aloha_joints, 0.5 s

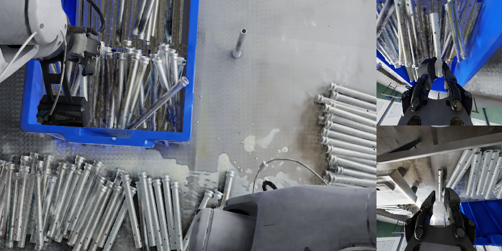R joints 37 -78 -42 -129 -55 -43 30, 243 -66 40, 11 -1 -99, 12 99 0, 21. L joints -49 -69 63 -88 106 -18 43, 475 185 134, 8 -14 -99, -2 99 -14, 11. Camera 248 -5 968, 16 1 -99, 9 -100 0
[-0.849, -1.207, 1.104, -1.543, 1.846, -0.322, 0.755, 0.10, 0.650, -1.356, -0.740, -2.246, -0.967, -0.752, 0.522, 0.17]

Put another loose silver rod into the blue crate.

[-0.832, -1.209, 1.104, -1.544, 1.847, -0.320, 0.737, 0.00, 0.654, -1.357, -0.741, -2.247, -0.966, -0.752, 0.520, 0.17]
